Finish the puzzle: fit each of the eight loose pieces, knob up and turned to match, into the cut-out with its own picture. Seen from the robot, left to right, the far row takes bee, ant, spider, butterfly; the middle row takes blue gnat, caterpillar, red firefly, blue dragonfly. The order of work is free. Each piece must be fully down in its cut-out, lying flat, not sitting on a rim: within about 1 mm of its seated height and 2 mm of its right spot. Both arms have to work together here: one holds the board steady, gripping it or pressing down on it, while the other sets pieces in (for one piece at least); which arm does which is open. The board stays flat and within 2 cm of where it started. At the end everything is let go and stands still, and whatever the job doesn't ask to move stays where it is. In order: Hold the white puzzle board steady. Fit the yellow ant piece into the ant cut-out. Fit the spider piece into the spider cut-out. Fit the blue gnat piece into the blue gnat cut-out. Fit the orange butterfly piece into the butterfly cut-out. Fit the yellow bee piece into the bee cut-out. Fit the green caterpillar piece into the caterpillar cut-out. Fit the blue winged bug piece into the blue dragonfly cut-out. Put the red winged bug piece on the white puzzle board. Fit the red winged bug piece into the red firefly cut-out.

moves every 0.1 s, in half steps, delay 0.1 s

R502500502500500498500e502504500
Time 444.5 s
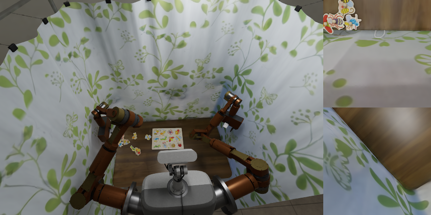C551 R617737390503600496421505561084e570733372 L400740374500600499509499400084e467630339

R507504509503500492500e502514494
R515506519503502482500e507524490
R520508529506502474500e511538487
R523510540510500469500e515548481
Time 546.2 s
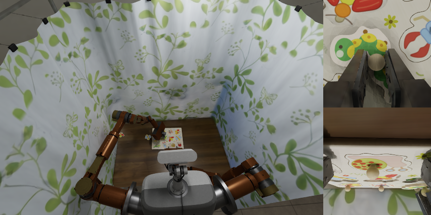C551 R520815385498571571400500497066e598791311 L502813406539590483462499407011e449679374

L500504500
L500504500
L500506498
L498504498
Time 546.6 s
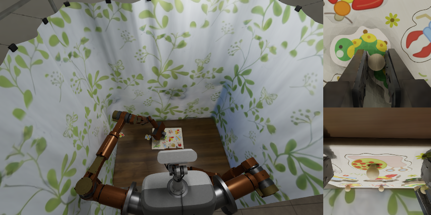C551 R520815385498571571400500497066e598791311 L502813406539590483462499407011e449680374

hold
Le510502497
Le510502497
hold
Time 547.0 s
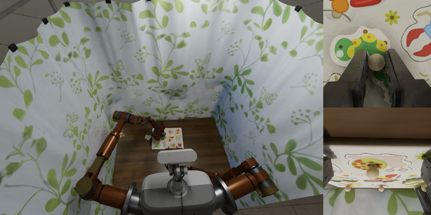C551 R520815385498571571400500497066e598791311 L501814406539590483463499407011e450680374

hold
hold
hold
L498500502
L496500502
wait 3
L498502500
L498504500
L500504500
L500504500
L500504500
L500506500
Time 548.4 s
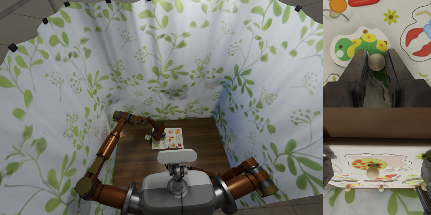C551 R520815385498571571400500497066e598791311 L501814406539590483462499407011e450681374

L500500500
L500500500
hold
hold
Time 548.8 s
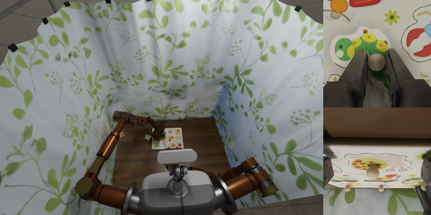C551 R520815385498571571400500497066e598791311 L501814406540590483462499407011e450681374

L500500500
L500496500
L500496500
L500498500
L500498500
L498498500
L496498500500500502490
L498500500
L500502502
L500504500
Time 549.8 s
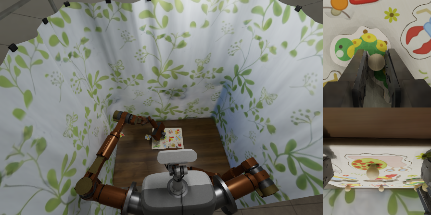C551 R520815385498571571400500497066e598791311 L501814407539591483463498407011e450680374

L500504500
L502504500e510502495
L500504498e512502495
L500500500
L500500500
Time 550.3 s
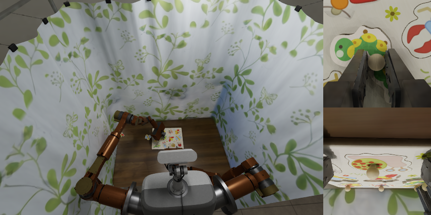C551 R520815385498571571400500497066e598791311 L501814407539591483462498407011e452681373

L498500498
L500496500
L500498500
hold
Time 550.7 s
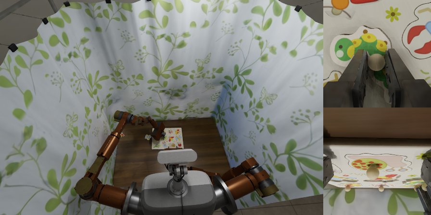C551 R520815385498571571400500497066e598791311 L501814407539591483463498407011e452680373

L500498500
L500496500
L500496498
L500496500
L500498500
L502498498
L502500498
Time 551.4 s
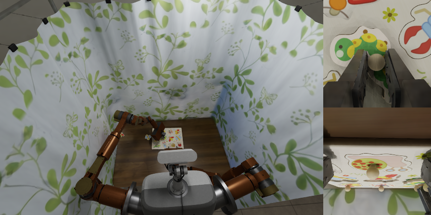C551 R520815385498571571400500497066e598791311 L500814406539591483463498407011e452680373

L500502500
L500504500
L500504500
L500504500
hold
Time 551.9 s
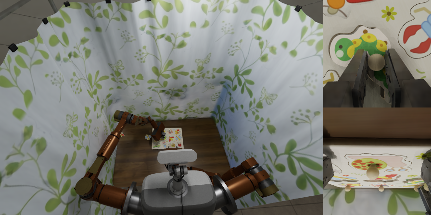C551 R520815385498571571400500497066e598791311 L500814406539591483463498407011e452680373

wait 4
L500498500
L500496500
L500496500
L500494500
hold
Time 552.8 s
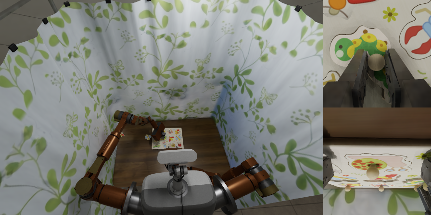C551 R520815385498571571400500497066e598791311 L501814406539591483463498407011e452680373

L502498500
hold
L502500500
L502502500
L500504500
L500504500
L500504500
L500504500
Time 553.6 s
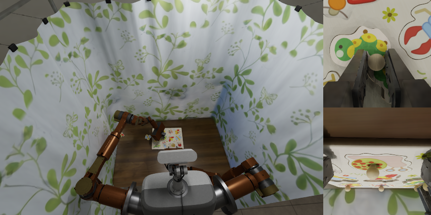C551 R520815385498571571400500497066e598791311 L501814406539591483463498407011e452680373

L502504500
L502506500
L500506498
hold
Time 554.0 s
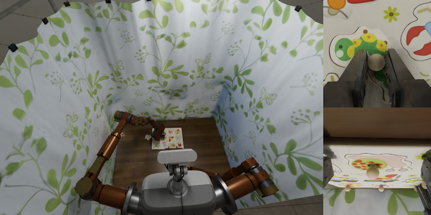C551 R520815385498571571400500497066e598791311 L501815406539591483463499407011e452681373

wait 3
L500500500500502500517
L500500500500502500517
L500500500500500500506
hold
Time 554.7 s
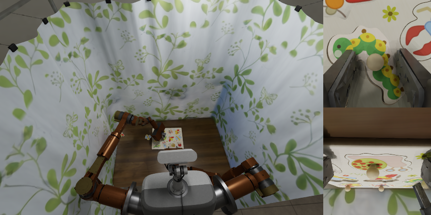C551 R520815385498571571400500497066e598791311 L501816406539591483462498407027e452681373

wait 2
L500494500
L500488500
L500468500
L500448502
L502442504
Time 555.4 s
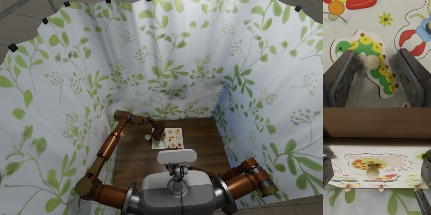C551 R520815385498571571400500497066e598791311 L501811405538591482462498408027e452677372

L502442502
L500466502
L500490502
hold
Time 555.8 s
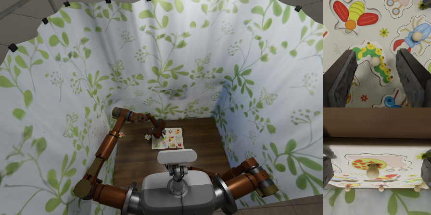C551 R520815385498571571400500497066e598791311 L502802406539591482461499408027e451669371

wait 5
L451514511502492504500e467496514
L344540526505476512500e393488537
L280550522507468518500e341482544
L327534505505474514500e366486529
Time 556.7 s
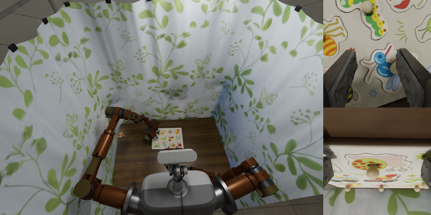C551 R520815385498571571400500497066e598791311 L480807409534593490472499404027e440668375

L428510501504488504500e439494510
L490500499
hold
hold
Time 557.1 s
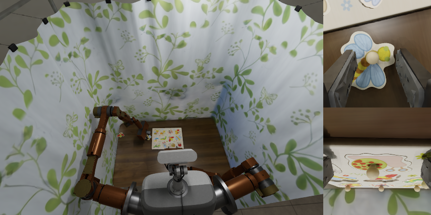C551 R520815385498571571400500497066e598791311 L463811409530595494481500402027e425666378

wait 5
L502512504
L502524506500498500500
L502522504
L500516500
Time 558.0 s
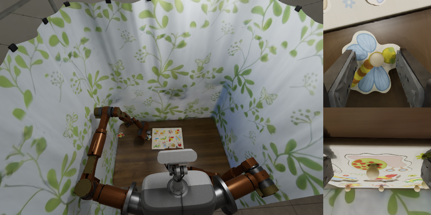C551 R520815385498571571400500497066e598791311 L464813410531595494481500402027e425669379

L500516498
L500512500
L500508500
L500504500
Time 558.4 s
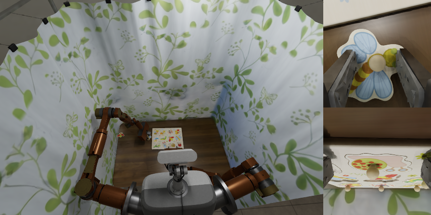C551 R520815385498571571400500497066e598791311 L464816410531595494482500402027e426671379

Le514502497
L500502500500500500473e514500497
L500502498498500500473
L500500500500500500490
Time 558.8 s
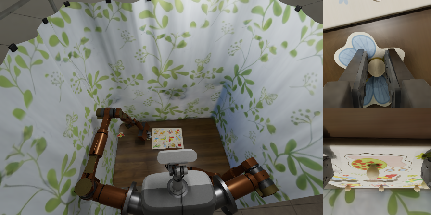C551 R520815385498571571400500497066e598791311 L465817410531595493481499402011e427672379

L500500500500500500490
L498500500500500500490
L500494500
L500488500
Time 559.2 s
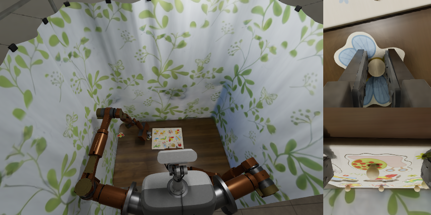C551 R520815385498571571400500497066e598791311 L464817410531595494481500402011e427671379

L500466500
L500448500
L500442502
L500442502
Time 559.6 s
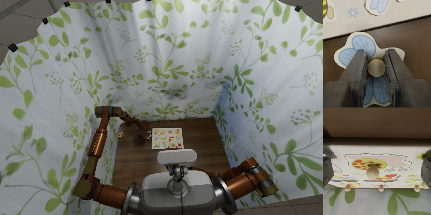C551 R520815385498571571400500497066e598791311 L465809410531595494481500402011e428665378

L502466502
L502490502
hold
hold
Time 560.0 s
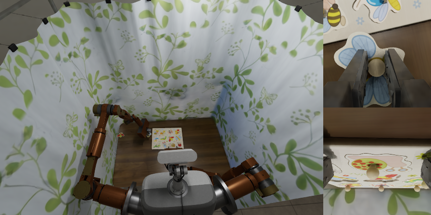C551 R520815385498571571400500497066e598791311 L465803410531595494481500402011e429660376

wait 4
L504502502e506504500
L521506509500498502490e520510499
L543510515500494504490e534518498
L569512519500494504490e550526497
L589516518500494502490e565534494
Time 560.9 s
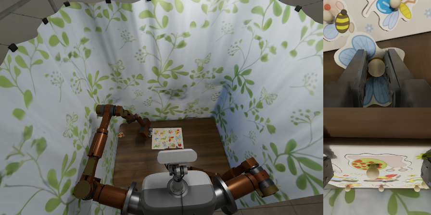C551 R520815385498571571400500497066e598791311 L471804413529596495485500401011e433662375

L607518513500494502490e573540489
L622518508500492502490e577544485
L632516501500492502490e580546479
L639512491500492500490e580546473
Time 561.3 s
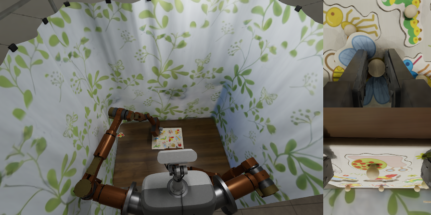C551 R520815385498571571400500497066e598791311 L495807416528596497492499400011e448670373

L640510481500492498490e576544471
L632506473498492498490e568540468
L618502470498492498490e560536470
L600500471500492498490e548528473
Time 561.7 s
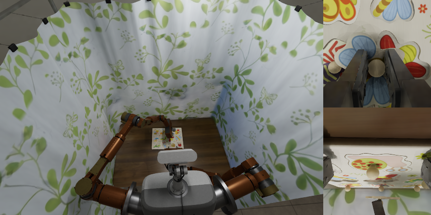C551 R520815385498571571400500497066e598791311 L523809413529596499500499400011e464679367

L576500475500494498490e536520478
L545500485e521512487
L516500493e506504494
hold
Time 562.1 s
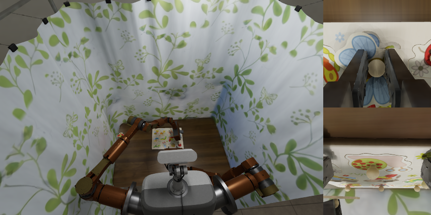C551 R520815385498571571400500497066e598791311 L538808408530595499503499400011e471683363

hold
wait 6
L500506500
L500510500
L500510498
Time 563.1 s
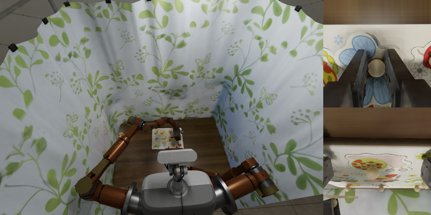C551 R520815385498571571400500497066e598791311 L538809407530595499503498400011e471684363

L500510500
L500510500
L500508500500498498490
L500506500
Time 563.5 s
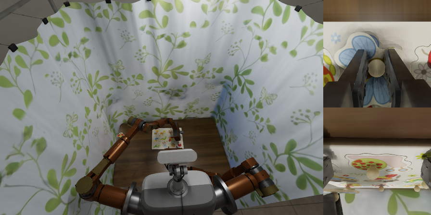C551 R520815385498571571400500497066e598791311 L538811408530595500503499400011e471686363

L498506500
L500506498
L500506500
L500506500
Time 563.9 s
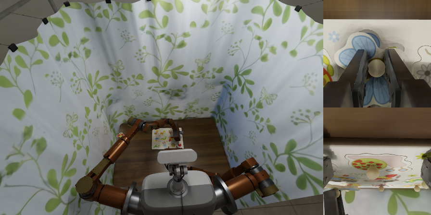C551 R520815385498571571400500497066e598791311 L538812407530595500504499400011e471686363

L500506500
L500504500
L500504500
L500506498
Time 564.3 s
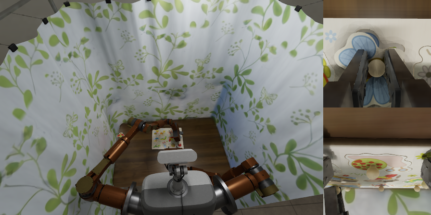C551 R520815385498571571400500497066e598791311 L538813407531595500504498400011e471687363

L500504500
L500504500
L500506500
L500506500
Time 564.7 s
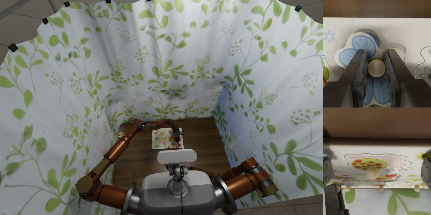C551 R520815385498571571400500497066e598791311 L538814408531595500504498400011e471688363

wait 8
L502500498
L504500496
L502500496
L502500496
L502500498502500502490
hold
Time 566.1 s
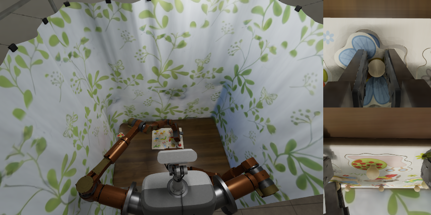C551 R520815385498571571400500497066e598791311 L538815407530595500504499400011e471689363

hold
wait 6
L502500498
L502500496498502500490
hold
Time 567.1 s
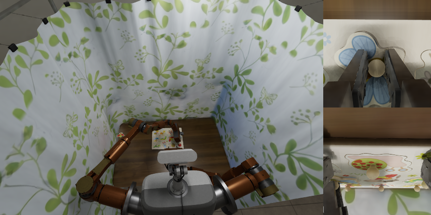C551 R520815385498571571400500497066e598791311 L538815407530595500504499400011e471689362

hold
hold
L500504498
L500504498
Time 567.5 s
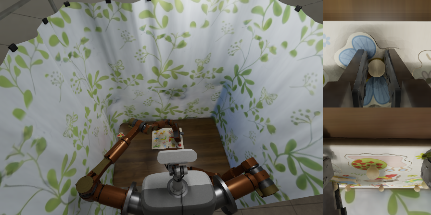C551 R520815385498571571400500497066e598791311 L539815407530595499504498400011e471689362

L500504498
L500504500
L500506500
L500506500
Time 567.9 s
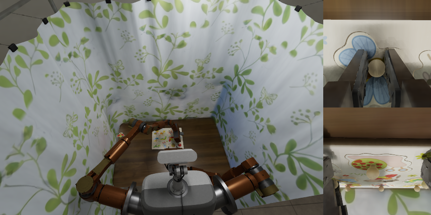C551 R520815385498571571400500497066e598791311 L539815407530595499504498400011e471690363

hold
hold
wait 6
L500500500500500500517
L500500500500500500517
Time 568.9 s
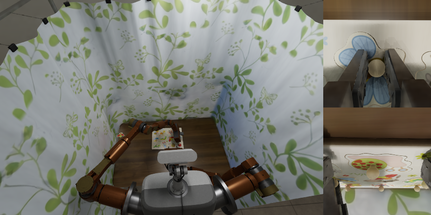C551 R520815385498571571400500497066e598791311 L539816407530595500504498400016e471690363

L500500500500500500506
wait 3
L500494500
L500488500
L500462500
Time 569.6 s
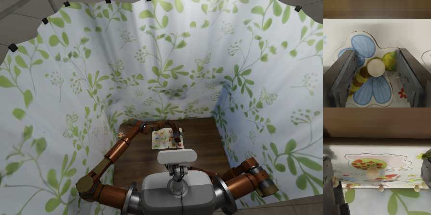C551 R520815385498571571400500497066e598791311 L538815407530595499504498400027e471688362

L502436502
L502428502
L500428502
L500428502
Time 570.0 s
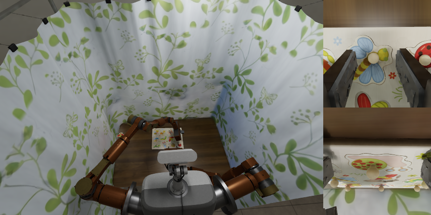C551 R520815385498571571400500497066e598791311 L539804406529596499502499400027e472678361

L502428504
L502428502
L502428502e484444497
L502458502e484468503
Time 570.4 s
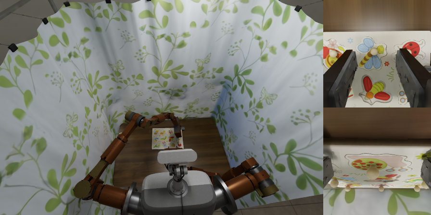C551 R520815385498571571400500497066e598791311 L539787406530595499503498400027e471666360

L500488504
hold
hold
hold
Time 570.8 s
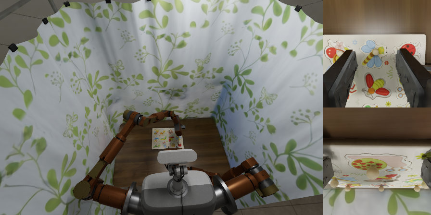C551 R520815385498571571400500497066e598791311 L539785407530595500503499400027e467664361

L442520526502498506500e481500513
L290566584506492526500e437506542
L105608622507484551500e383516568
L229568572502488534500e419512545
L179560533497486538500e403514544
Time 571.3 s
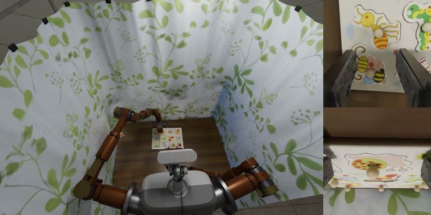C551 R520815385498571571400500497066e598791311 L482801424505600504510504401027e452665370

L258544516496492528500e428510531
L170542490491488540500e402518534
L275526483492490526500e430512521
L250518457488488527500e421514519
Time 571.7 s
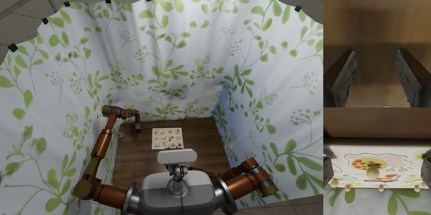C551 R520815385498571571400500497066e598791311 L429809425483598500516503401027e437668376

L279512447488492525500e429510515
L378504470495494514500e459506507
L488502495
hold
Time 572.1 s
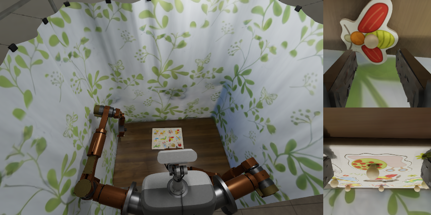C551 R520815385498571571400500497066e598791311 L394811418470595493521500402027e425670379

hold
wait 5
L498512502
L498524506
L500522504
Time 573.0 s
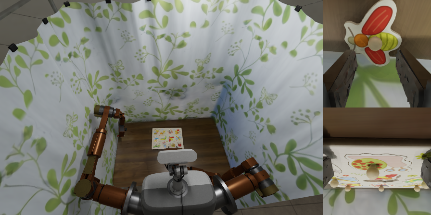C551 R520815385498571571400500497066e598791311 L394812418470595494521500402027e425671379

L500516500
L500514500
L498512498
L500508498
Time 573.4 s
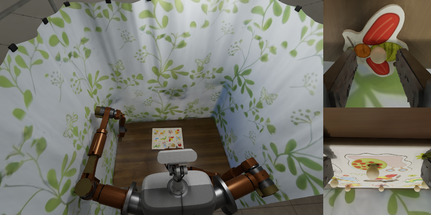C551 R520815385498571571400500497066e598791311 L394816419470595493521500402027e425674379

L500504500
L500502500
L500502500500500500473
L500502500500500500473
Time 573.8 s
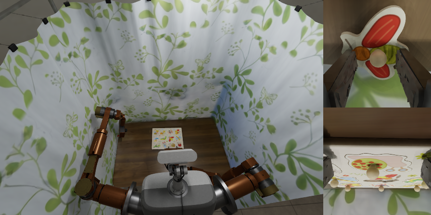C551 R520815385498571571400500497066e598791311 L394816419470595493521500402011e425675380

L500502500500500500490
L500500500500500500490
L500500500500500500490
L500496500
L500488500
L500466500
L500448502
